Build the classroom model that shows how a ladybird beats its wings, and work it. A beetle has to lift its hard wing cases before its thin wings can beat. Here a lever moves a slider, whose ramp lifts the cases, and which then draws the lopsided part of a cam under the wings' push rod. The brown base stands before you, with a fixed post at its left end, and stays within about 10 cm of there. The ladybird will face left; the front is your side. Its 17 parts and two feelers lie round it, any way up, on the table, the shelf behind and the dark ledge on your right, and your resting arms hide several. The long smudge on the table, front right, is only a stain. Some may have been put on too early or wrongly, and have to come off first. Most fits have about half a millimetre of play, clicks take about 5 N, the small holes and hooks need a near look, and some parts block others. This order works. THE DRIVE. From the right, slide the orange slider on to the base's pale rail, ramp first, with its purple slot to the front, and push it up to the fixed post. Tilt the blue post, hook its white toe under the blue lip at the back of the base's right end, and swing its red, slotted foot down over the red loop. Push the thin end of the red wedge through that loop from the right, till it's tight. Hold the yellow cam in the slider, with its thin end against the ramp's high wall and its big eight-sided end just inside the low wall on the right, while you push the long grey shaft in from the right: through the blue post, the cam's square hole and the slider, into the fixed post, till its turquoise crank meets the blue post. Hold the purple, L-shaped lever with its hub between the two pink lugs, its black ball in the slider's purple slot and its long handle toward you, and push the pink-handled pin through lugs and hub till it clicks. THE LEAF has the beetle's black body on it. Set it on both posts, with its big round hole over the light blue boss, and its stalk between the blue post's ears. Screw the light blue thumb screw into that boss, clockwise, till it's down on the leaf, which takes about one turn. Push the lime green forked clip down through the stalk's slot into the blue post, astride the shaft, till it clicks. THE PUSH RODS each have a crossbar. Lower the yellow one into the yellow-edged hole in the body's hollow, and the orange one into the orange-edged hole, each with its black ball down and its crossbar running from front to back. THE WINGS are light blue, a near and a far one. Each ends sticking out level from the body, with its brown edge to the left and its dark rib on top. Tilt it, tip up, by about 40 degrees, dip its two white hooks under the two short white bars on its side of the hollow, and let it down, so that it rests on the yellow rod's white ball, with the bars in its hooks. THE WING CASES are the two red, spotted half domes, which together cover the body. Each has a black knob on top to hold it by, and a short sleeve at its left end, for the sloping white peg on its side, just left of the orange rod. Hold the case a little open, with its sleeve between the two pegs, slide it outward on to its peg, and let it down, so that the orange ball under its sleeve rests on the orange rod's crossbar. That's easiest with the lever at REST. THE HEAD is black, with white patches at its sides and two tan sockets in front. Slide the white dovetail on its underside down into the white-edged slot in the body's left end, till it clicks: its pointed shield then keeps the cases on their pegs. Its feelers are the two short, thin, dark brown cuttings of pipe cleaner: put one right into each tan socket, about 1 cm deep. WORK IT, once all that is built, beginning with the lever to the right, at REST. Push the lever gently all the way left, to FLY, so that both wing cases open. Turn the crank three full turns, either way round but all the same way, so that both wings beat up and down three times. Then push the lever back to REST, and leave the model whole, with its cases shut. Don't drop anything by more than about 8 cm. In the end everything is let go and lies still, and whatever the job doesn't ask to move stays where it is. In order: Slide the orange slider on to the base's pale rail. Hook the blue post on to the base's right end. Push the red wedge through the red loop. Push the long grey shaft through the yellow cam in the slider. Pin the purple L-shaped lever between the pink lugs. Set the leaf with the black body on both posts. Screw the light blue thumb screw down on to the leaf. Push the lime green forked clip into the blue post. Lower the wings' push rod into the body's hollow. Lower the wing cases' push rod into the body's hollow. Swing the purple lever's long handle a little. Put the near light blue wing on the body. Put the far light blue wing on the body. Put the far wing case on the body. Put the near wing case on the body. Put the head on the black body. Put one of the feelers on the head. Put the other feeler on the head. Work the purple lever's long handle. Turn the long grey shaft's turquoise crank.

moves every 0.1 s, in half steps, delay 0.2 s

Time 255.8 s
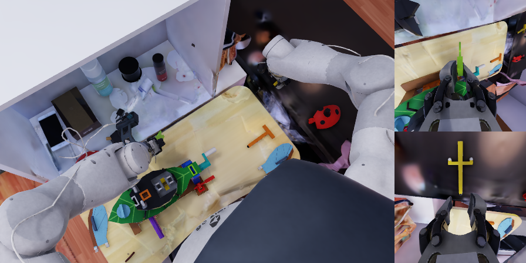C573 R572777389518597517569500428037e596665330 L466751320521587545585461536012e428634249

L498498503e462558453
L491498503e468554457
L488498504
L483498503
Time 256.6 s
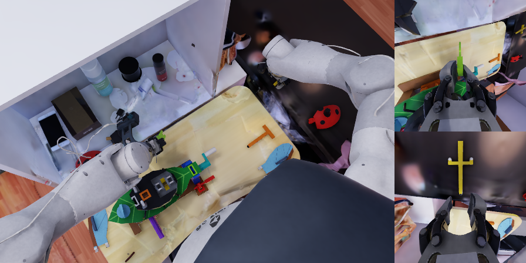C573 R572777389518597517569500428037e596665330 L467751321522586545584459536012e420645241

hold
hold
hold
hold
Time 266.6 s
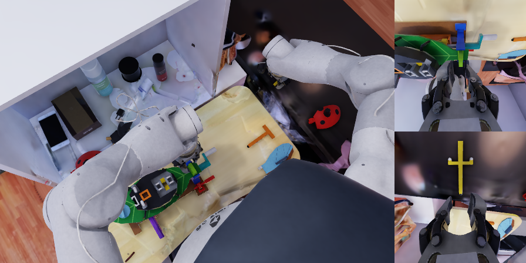C573 R572777389518597517569500428037e596665330 L491749303506599487583502555026e450636263

L502496501e506490502
L497498501
hold
hold
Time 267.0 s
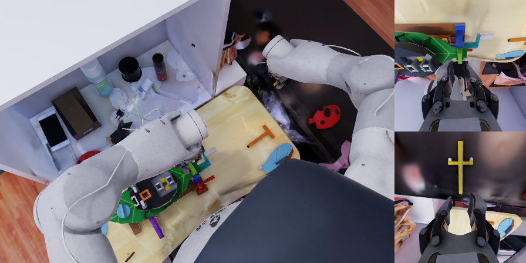C573 R572777389518597517569500428037e596665330 L492747302505599491583501555026e449632262

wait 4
R505516503
R508530506
R511524502
R508520503
R505520503
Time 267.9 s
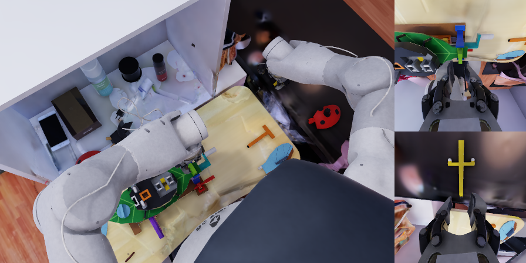C573 R572780390518597517569500428037e594667330 L492747302505599491584501555026e449632262

R506520502
R508516503
R505512503e482500505
R503514502e479500506
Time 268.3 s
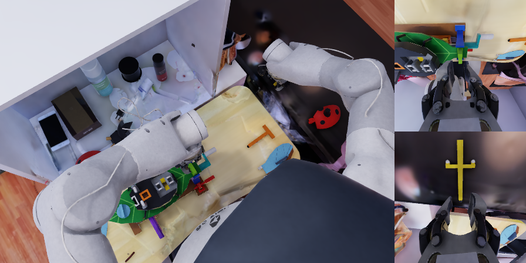C573 R573784390518597517569500428037e592669330 L492747302505599491584501555026e449632262

R506512506
R507512504
R504508501
hold
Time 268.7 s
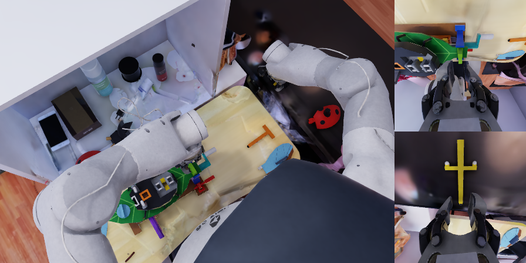C573 R574786391518597517569500428037e589669330 L492747302505599491584501555026e449632262

R500500500501500498463
R500500500501500498463
R498500499500500500476
R498500499500500500492
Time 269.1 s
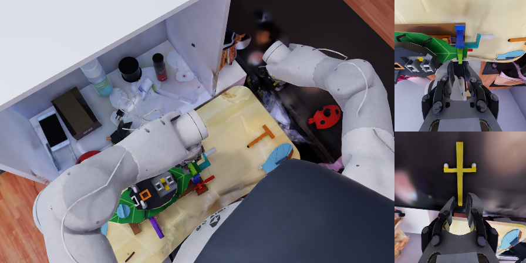C573 R574787391519597518569500428017e588670330 L492747302505599491584501555026e448632262

R498500499500500500492
R498500499500500500492
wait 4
L492478497506506499500
L483456493509512497500
L477436492517520497500
L475430488523526494500e467412463
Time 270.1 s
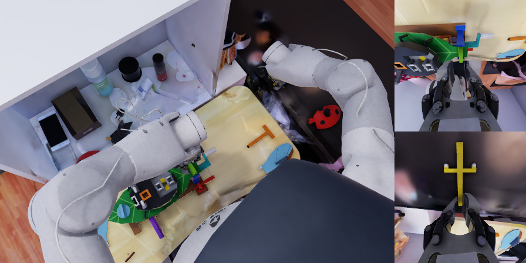C573 R574787391519597518569500428009e588670330 L491744302505600493585499553026e446629260

L474424485524528492500e465408452
L462422482522528496500
L463420483523528494500
L465418481523528494500
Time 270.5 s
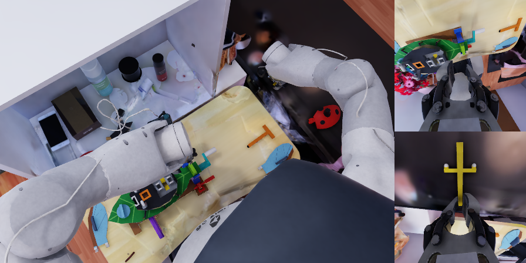C573 R574787391519597518569500428009e588670330 L486730300511599508593487535026e439613252

L463418480523528494500
L465416481523526494500
L465416481523526494509
L465418481523526494509
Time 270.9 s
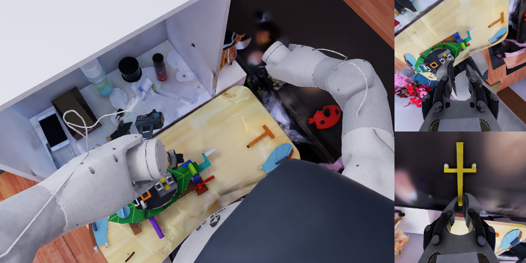C573 R574787391519597518569500428009e588670330 L480713297519596522597478512026e429600237

L463420483523526494506
L465422484523526494500
L465424484523526494500
L467426485524526492500
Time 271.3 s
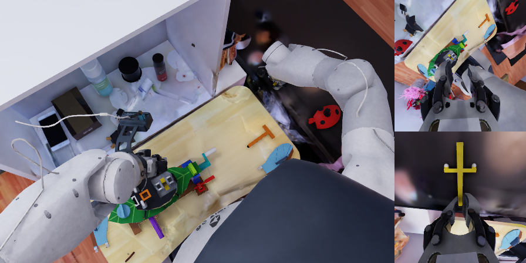C573 R574787391519597518569500428009e588670330 L474696294530589534596473487035e422593217

L470428487524526492500
L472432488524526492500
L474438492524526492500
L474444495523524494500
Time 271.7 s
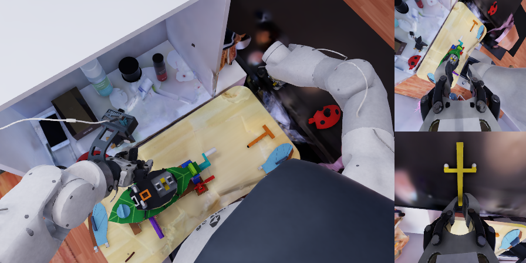C573 R574787391519597518569500428009e588670330 L468681290542581541589472463035e417594199

L478450497523524494500
L482454498524524492500e481538463
L486462500524524492500e482538476
L492470502524526492500
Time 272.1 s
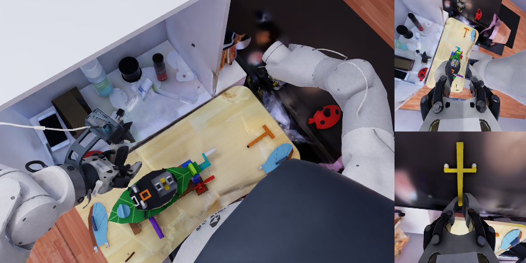C573 R574787391519597518569500428009e588670330 L465670288555571544578476441035e414599188

L497482505524526492500
L500488507523526491500
L504500508513516494500
L508508510504504498500
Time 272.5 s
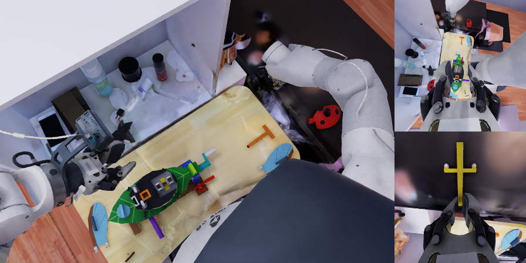C573 R574787391519597518569500428009e588670330 L464664288567560544563485423035e411605185

L512510508503502499500
L510510507
L510510507501502498500
L512510508500504500500
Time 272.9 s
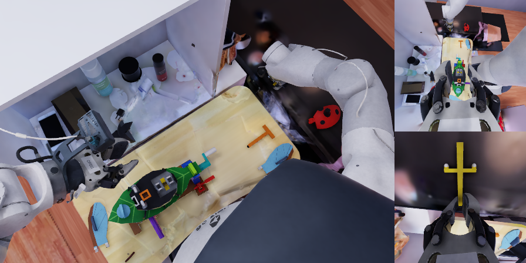C573 R574787391519597518569500428009e588670330 L466664290571556543558488420035e410607188

L508510506
L502506504e496510502
Le496512499
hold
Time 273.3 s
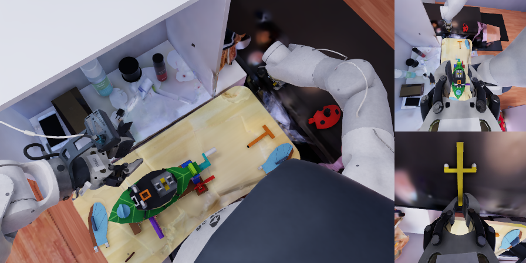C573 R574787391519597518569500428009e588670330 L468666290572556542557488418035e409607190

hold
hold
hold
hold
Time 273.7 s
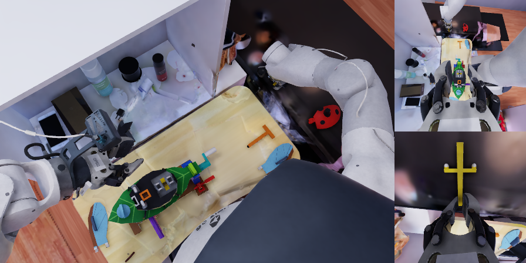C573 R574787391519597518569500428009e588670331 L468666291572556542557488418035e409609190

hold
Re479482510
Re456466519
Re442464519
hold
R504500501
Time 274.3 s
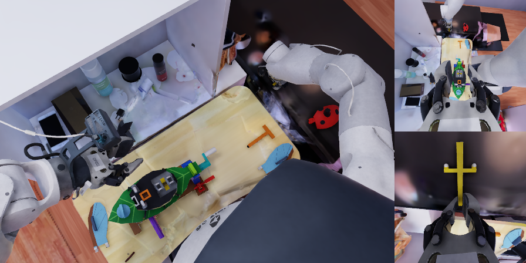C573 R574787391518597517568501426009e584666332 L468666291572556542557488419035e409609190

hold
hold
hold
hold
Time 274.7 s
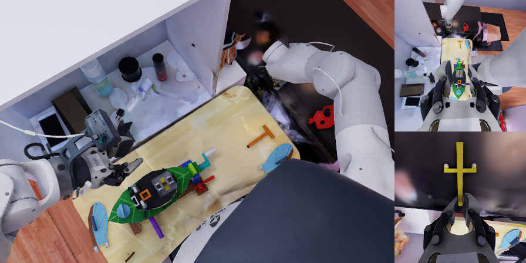C573 R574787391519597518569500428009e581664333 L468666291572556542557488419035e409609190

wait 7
R497484501
R497466501
R477446499504492505492
R456436494508484510492
R446444483510476514492
R448456480512468515492
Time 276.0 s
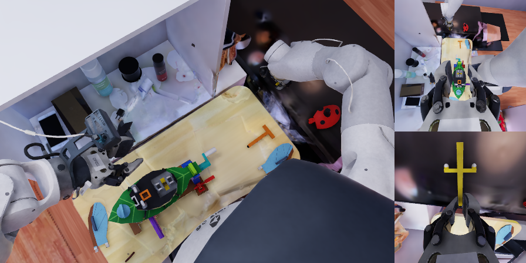C573 R574781389519596519572499431009e585658334 L468666291572556542557488419035e409609190

R452462475512466515492
R454460472512468515492
R451458469510468514492
R452458468510468514492
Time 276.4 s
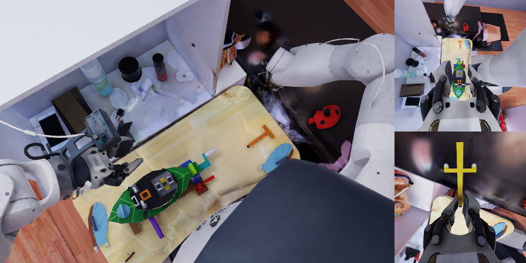C573 R565773384505595529586511450009e594648333 L468666291572556542557488419035e409609190

R451456465510466514492
R453456462509468516492
R452456461509468516492
R453456459510468514492
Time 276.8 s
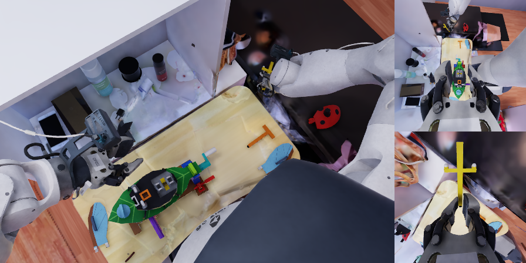C573 R556765377489593536594521474009e602642330 L468666291572556542557488419035e409609190

R452454456510468514492
R453454454508468513492
R455454453508466513492
R453454452507466514492
